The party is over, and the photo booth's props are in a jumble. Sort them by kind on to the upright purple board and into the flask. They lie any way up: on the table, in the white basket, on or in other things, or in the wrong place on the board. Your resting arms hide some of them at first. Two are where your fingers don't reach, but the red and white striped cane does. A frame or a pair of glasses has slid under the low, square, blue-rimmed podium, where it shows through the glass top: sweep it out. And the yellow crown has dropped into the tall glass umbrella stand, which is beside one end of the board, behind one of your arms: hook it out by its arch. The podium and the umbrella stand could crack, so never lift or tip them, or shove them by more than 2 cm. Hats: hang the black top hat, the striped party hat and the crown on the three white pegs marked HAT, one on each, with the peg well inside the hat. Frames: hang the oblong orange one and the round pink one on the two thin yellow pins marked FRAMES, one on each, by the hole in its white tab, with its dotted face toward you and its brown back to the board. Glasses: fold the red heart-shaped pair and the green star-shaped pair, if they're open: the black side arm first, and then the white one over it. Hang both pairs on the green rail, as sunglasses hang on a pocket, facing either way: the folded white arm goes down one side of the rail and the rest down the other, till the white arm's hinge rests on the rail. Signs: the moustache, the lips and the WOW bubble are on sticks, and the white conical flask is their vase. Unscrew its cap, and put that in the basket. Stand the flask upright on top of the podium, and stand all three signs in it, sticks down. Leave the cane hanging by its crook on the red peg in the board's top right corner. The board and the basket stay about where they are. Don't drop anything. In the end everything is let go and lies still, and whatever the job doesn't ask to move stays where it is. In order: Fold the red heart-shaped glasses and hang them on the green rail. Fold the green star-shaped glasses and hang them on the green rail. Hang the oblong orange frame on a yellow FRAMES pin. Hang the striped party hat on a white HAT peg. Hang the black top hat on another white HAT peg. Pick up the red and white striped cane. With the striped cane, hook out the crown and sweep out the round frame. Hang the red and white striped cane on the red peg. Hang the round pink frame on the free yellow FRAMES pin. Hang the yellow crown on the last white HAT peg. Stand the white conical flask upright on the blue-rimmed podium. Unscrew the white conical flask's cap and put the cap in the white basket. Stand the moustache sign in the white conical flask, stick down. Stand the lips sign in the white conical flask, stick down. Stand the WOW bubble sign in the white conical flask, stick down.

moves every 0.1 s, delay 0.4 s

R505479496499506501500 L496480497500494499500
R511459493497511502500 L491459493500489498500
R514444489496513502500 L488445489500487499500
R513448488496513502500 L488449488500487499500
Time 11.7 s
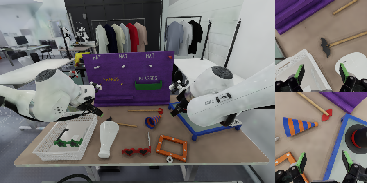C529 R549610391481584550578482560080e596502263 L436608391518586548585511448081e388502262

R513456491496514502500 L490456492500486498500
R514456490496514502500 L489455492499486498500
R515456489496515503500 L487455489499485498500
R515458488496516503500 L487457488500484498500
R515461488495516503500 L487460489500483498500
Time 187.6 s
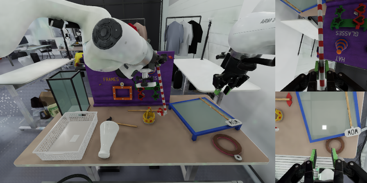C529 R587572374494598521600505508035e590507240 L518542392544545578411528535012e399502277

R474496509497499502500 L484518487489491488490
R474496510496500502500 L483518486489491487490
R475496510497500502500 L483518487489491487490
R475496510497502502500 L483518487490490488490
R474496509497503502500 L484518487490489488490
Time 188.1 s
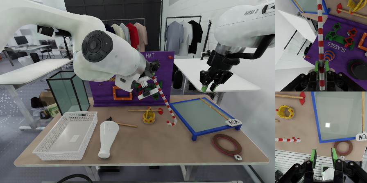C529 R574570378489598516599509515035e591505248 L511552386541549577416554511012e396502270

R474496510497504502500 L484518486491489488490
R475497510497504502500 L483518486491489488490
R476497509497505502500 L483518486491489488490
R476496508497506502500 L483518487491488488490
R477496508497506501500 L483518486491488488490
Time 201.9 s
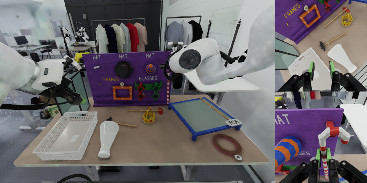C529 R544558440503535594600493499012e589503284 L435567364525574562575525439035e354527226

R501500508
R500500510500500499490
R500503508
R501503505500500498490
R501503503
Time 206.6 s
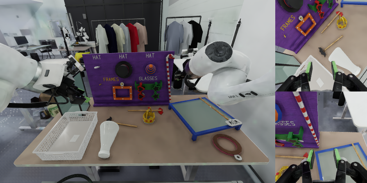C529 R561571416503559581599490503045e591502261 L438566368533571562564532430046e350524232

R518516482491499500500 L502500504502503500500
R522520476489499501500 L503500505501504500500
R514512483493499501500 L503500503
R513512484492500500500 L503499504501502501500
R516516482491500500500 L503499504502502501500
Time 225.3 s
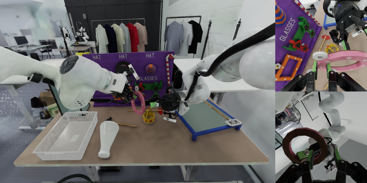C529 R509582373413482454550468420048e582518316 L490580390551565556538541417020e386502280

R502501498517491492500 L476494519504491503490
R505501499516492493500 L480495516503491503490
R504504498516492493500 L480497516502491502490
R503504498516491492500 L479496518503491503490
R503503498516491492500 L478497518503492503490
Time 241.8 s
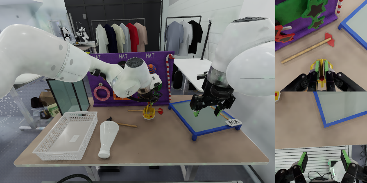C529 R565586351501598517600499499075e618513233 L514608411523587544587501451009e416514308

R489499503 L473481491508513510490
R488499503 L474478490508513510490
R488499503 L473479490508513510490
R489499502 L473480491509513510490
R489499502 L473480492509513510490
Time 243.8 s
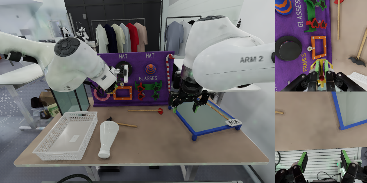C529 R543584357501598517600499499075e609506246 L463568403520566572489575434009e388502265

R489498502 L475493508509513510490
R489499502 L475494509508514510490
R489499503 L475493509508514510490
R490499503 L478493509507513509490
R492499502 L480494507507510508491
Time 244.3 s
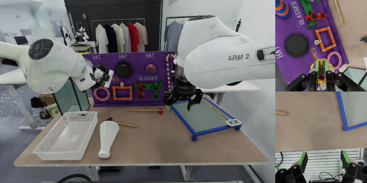C529 R538584358501598517600499499075e607505250 L450564406526560576460578452009e380503263

R494499501 L485496505505508506491e486503502
R496499500 L493497502503505503491
R496499501 L494498502502504503491
R496500501 L493498502503505504491
R496500501 L491496503503504503491
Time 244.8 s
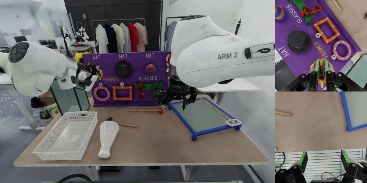C529 R534584359501598517600499499075e605504252 L439561411533555577440575472009e371504265

R496499500 L492497502502504503491
R497499500 L494498502502504503491
R497499500 L494498502502504503491
R497500501 L493497503503503503491
R497499501 L496498501502502502491
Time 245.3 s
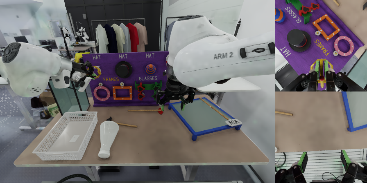C529 R532584360501598517600499499075e604503253 L435559412535553577434573480009e366505266

hold
hold
hold
hold
hold
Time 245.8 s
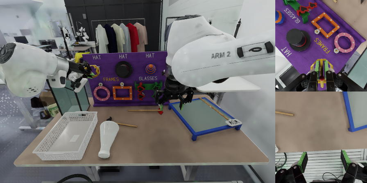C529 R531583360501598517600499499075e603503254 L433559413537552577431571485009e363506266

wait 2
L500501508500501501491
L501503517501502503491
L502505525
L504506526
L503506525
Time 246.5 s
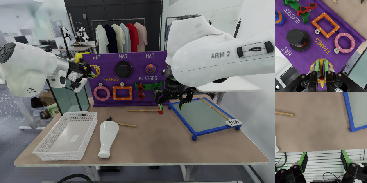C529 R531583360501598517600500499075e603503254 L433559413537552577430570486009e363506268

L501505523
L502503515
L502502513
L501502512
L501503513
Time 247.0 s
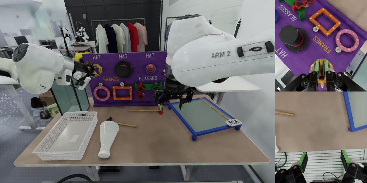C529 R531583360500598517600500499075e603503254 L433562425537553576429569487009e366506278

L502502508
L501502506
L500501507
L501502508
L502501506
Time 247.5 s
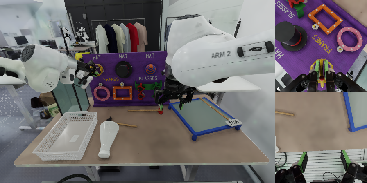C529 R531583360500599517600500499075e603503254 L434563430537553576429569487009e368506284

L501503504
L500505503
L500504502
L502501501
hold
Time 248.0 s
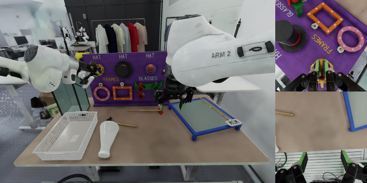C529 R531583360500599517600500499075e603503254 L433564432537553576429569487009e368506286

hold
hold
L501500501501500500521
L500500500501500500521
L500500500500500500520
L499500500500500500511
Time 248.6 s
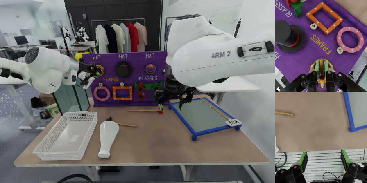C529 R531583360500599517600500499075e603503254 L433565433537553576429569487009e369506287

hold
hold
hold
hold
hold
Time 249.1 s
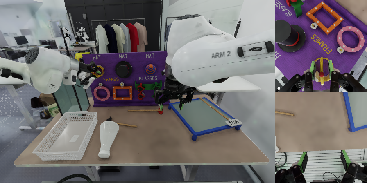C529 R531583360500599517600500499075e603503255 L433565433537552577429569487030e368506286

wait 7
R488505498 L495493490
R477510496 L490487480
R468514496 L485482471
R470513498 L484482470
R483506499 L492489481
R483507498 L492491481497499499540
R478508497 L492490476496499497540
R479508498 L492489478497499497540
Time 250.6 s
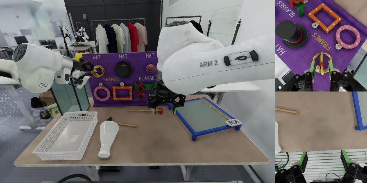C529 R521588358501598517600500499075e600502258 L429559424537552577429569488030e362507277

R479509499 L493498481493498494533
R479508499 L501506483488497491525
R469513496 L503503478486498488516
R469514497 L496502477487497488507
R471512499 L498505477487497488500
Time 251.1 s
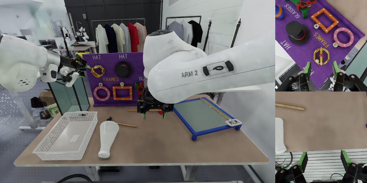C529 R512592356500599517600500499075e594502264 L425555414539554575434573482059e351512265

R471511498 L501505478486497488500
R470512497 L501503478486498488500
R471512497 L499502478487498488500
R471512497 L499503478487497487500
R470512497 L500504478486497488500
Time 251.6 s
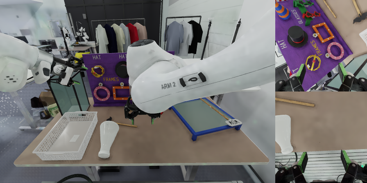C529 R496598354500599517600500499075e588502271 L425557403548561563453579459076e341520260

R470512498 L499504478486497488500
R470512498 L499502478487497488500
R470512498 L499503477487497488500
R470512497 L498504477487497488500
R471512497 L498503478487497488500
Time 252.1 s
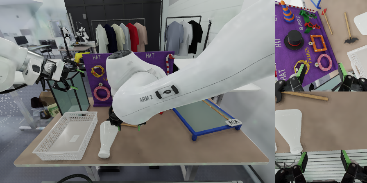C529 R482605351500599517600500499075e579504280 L425559392560563550474574438076e332528256

R471512497 L499503478487498488500
R483507499 L499502486492499493500
R485506500 L499501489493499494500
R485505500 L500501488492498493500
R480508498 L499501485492498492500
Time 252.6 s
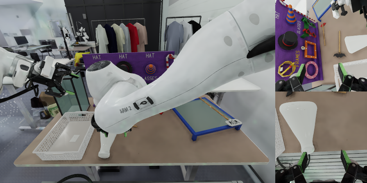C529 R467611349500599517600500499075e570508289 L425561381571558539494561421076e327536251

R488506499 L498501491496499496500
R492502501 L499501493497499497500
R492501500 L501500494496499496500
R490504499 L500501493496499496500
R492505499 L498501493496499497500
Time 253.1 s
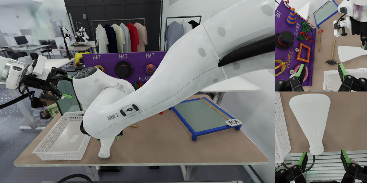C529 R459615348500599517600500499075e564512293 L425562375576554535503552415076e325542247

R493503500500500501500 L499500494496499497500
R493502500 L500499494497500497500
R492503500 L500500493497500497500
R494503500 L499501495497500498500
R496501501 L499500497
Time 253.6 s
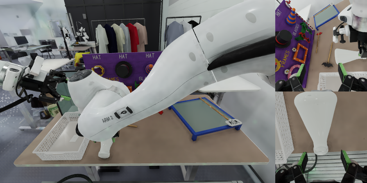C529 R456616347500599517600500499075e562514295 L425562373579552533507546411076e324544245

hold
hold
hold
hold
hold
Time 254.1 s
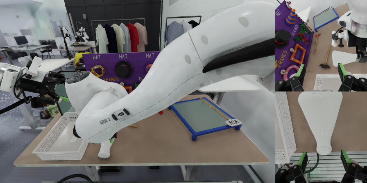C529 R453617347499599517600501499075e561515296 L425563371581550531508543410076e323546244

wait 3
R500514502
R500526503501501499500
R499530504
R498519503
R499510502
R500511501
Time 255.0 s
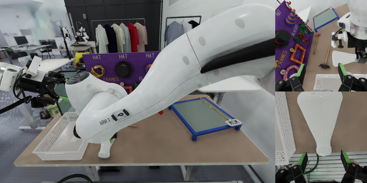C529 R454622348501599517600500499075e559516297 L425562371581550531508542410076e324546244

R500513501
R500510502
R500504501
R499504500
R499506500
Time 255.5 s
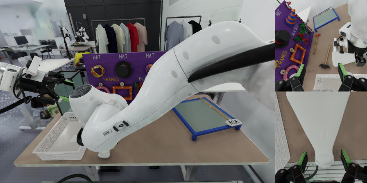C529 R453630348501598518600500498075e557518299 L425562371581550531508542410076e324546244

R500508502
R500508502
R500505501
R500502500
hold
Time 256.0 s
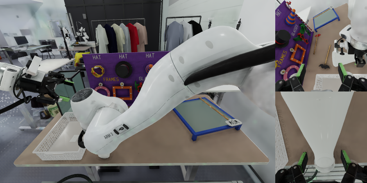C529 R453633349501598518600500498075e556519300 L425562371581550531508542410076e324546244

hold
hold
R500500499500500500460
R500500499500500500460
R500500500500500500460
R500500500500500500460
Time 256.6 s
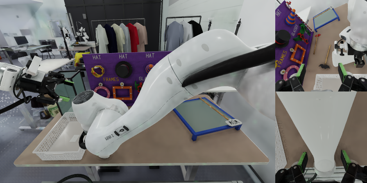C529 R453634349501598518600500498075e555520301 L425562371581550531508542410076e324546244

R500500500500500500460
R500500499500500500460
R500500500500500500460
R500500500500500500460
hold
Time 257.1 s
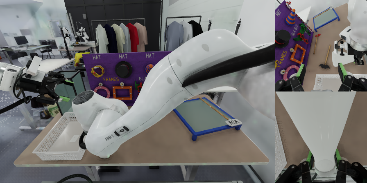C529 R453634349501598518600500498047e555520301 L425562371581550531508542410076e324546244

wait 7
R500485500
R500470500
R501474499
R502476498
R501476500498500500490
R509466507496505502490
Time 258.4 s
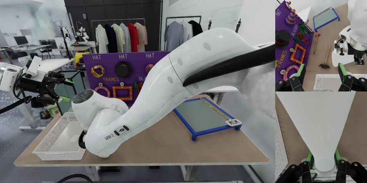C529 R453629350500598519600500498046e556519300 L425562371581550531508542410076e324546244

R518466510495509503490
R514486507496505502490
R514491507495506503490
R518488509494511504490
R521484515495510503490
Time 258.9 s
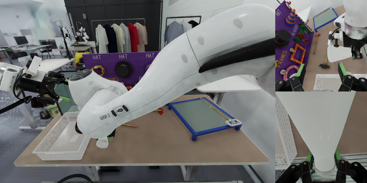C529 R457614352499599515600502491046e562514296 L425562371581550531508542410076e324546244

R521484512494509503490 L512502501
R518486509493511504490 L525504501
R520486513495509504490 L526503501
R522484512495509504490 L525502502
R519485509493511504490 L523502502
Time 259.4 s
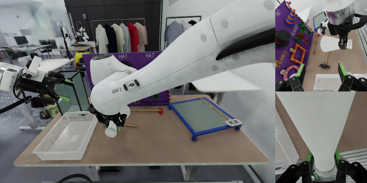C529 R465608357495600506596506474046e569511294 L426562371581550531508542410076e324545245

R520485512494509503490 L523503501
R520484513494509504490 L525502502
R519484511493511504490 L525502502
R521485512494509504490 L524502501
R521484512494509504490 L526503501
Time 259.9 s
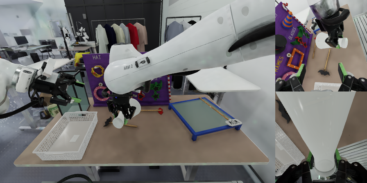C529 R477600366488599498589509455046e574508292 L439565372580551531508542410076e325539252

R519484511494512504490 L527502501
R518486511495509503490 L523502501
R516487510494510504490 L527502502
R513488508492513505490 L529502502
R513491507495508504490 L523502501
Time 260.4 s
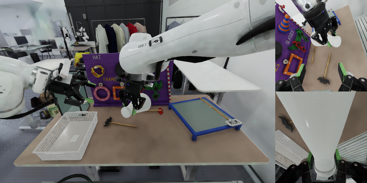C529 R486592373480597490577510437046e579507291 L451567372580551531508542410076e328532262

R510491504495508504490 L525502502
R504493501493513504490 L526502503
R506495504495509503490 L522502501
R505497502495507503490 L523501502
R499498498494509504490 L518501502
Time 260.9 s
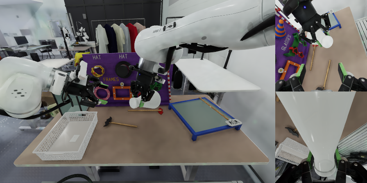C529 R493587377471595485563508423046e582506291 L464568373580551531508542410076e333525273

R502498500495509504490 L522502501500499499500
R503498501498505502490 L517501502
R499498498498504502490 L511500502
R499498499497505502490 L509500501
R501499500497505502490 L512500500
